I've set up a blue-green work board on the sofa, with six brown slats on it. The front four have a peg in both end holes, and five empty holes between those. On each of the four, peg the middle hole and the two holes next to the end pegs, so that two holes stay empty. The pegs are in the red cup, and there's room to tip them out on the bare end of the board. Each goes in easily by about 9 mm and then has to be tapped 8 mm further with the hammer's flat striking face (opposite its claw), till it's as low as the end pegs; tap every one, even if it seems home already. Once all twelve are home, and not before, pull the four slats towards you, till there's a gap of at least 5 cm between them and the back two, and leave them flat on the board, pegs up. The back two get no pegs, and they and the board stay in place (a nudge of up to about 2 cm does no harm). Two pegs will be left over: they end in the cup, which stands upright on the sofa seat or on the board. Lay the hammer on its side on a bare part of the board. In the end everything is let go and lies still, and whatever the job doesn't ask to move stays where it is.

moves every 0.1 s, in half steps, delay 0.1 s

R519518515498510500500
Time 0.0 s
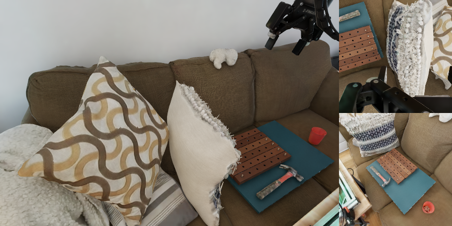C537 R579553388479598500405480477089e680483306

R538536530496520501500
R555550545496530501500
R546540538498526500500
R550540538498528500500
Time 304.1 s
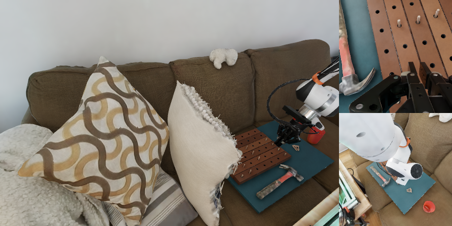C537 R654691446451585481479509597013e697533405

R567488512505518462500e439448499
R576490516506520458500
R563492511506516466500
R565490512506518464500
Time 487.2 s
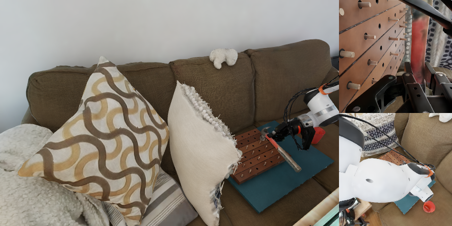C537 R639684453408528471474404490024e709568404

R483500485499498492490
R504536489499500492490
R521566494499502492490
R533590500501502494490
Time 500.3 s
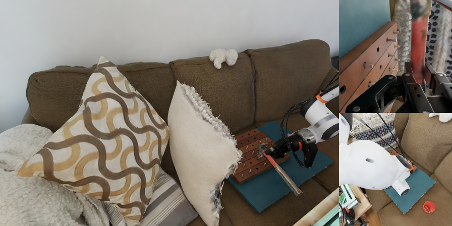C537 R628688422408528472472404493024e709556405

R512520500
R508468499505496493490
R491462494505494493490
R476462490505494493490
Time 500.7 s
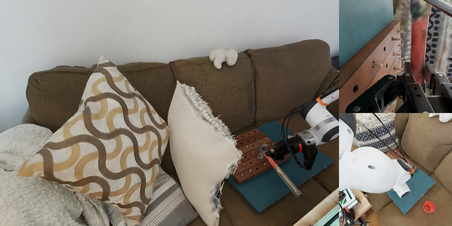C537 R628686423408527472474404492024e709556405

R478476490505496493490
R488492490503498493490
R509528492502500491490
R524558498502500491490
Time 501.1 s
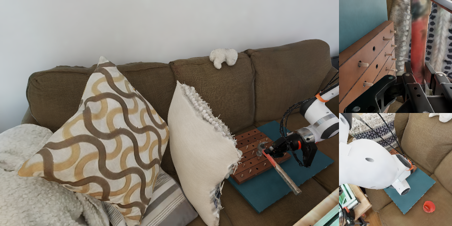C537 R626685422408528471473404491024e709555405

R533584502503500493490
R529582503
R513520502
R504464499505494495490
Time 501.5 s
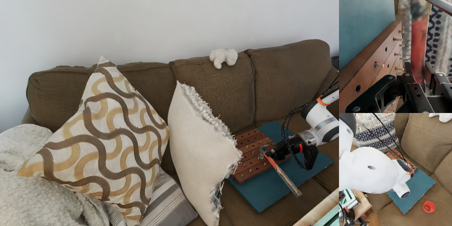C537 R629689423408527473474404493024e709557404

R489450494505494493490
R474440491505494493490
R467452506503496493490
R470470524502498491490
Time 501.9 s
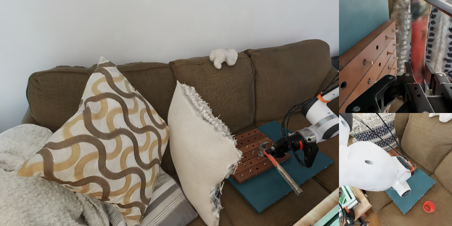C537 R626683423408527471474404492024e709554404

R480486524502498491490
R485498529502498491490
R485502531502498491490
R484504535503500493490
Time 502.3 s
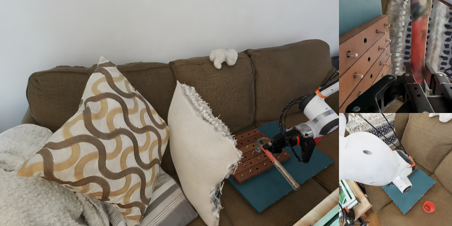C537 R623681426408528471473404492024e708552405

R484506535503500493490
R487506527503500493490
R489514518503500493490
R492520514
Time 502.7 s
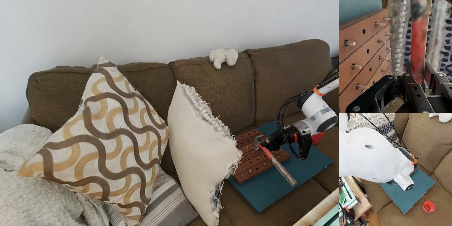C537 R622680430409529471473404491024e706552406

R494524511
R496530509
R496534509
R495532507
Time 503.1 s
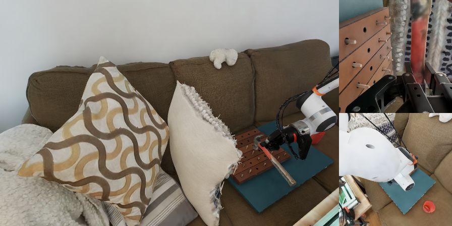C537 R622681430409529471472404491024e706552406

R495528507
R497524507
R497522507
R497518507
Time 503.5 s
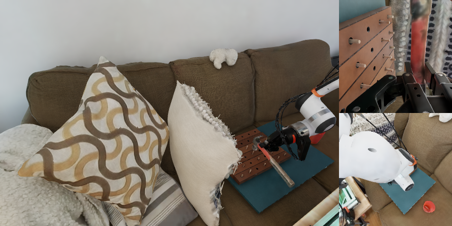C537 R622684431409530472471405491024e706554406

R498512502
R500506500
hold
hold
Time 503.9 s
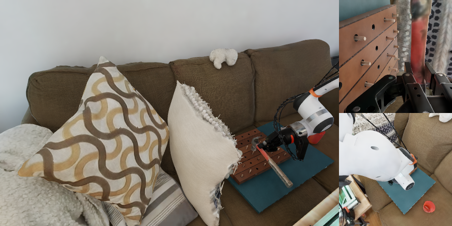C537 R621685431410531471470405490024e705555407

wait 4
R513524502
R523552504
R533578504
R527574501
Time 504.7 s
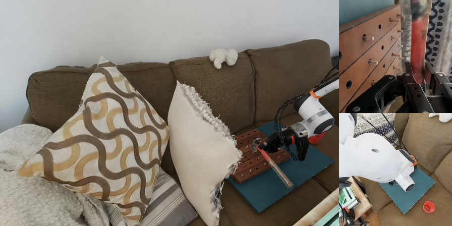C537 R623688432409530472471405491024e705557407

R518520501
R512466498
R495460495
R478458490
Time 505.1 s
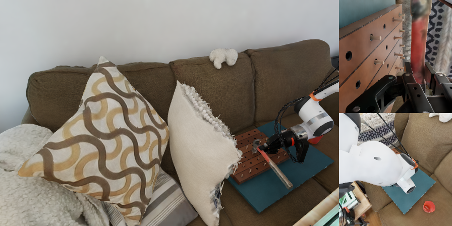C537 R624688432409530472471405491024e705559407

R477466488
R483480487
R504514491
R519544494
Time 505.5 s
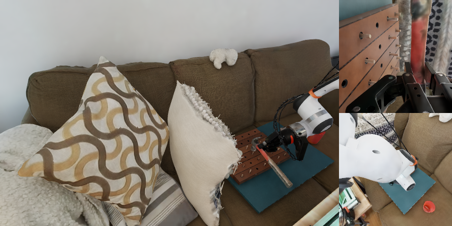C537 R622686432409531471471405490024e705558407

R528570499
R522570500
R510510500
R506462499
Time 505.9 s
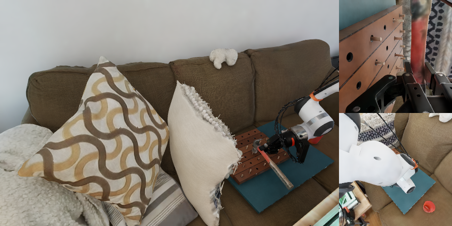C537 R624689432409529471473404492024e705559407

R489460494
R474458491
R475466488
R485480486
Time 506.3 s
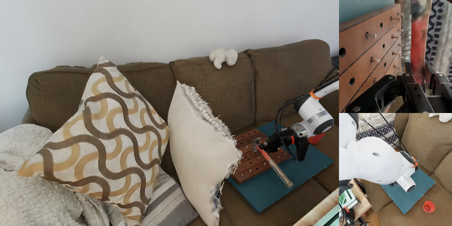C537 R622686432409531471471405490024e705558407

R506514491
R522544496
R531570500
R525568502
